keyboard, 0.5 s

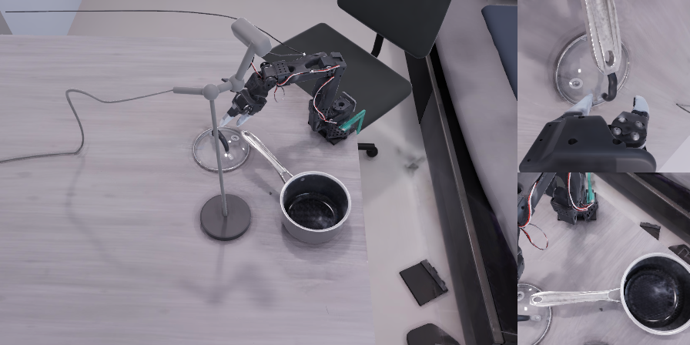R -56 829 741, -48 87 -12, -73 -47 -50, 45. Camera 930, 0 81 58, 100 0 0

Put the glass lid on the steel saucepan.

> a9 f5 i1 q1 x1
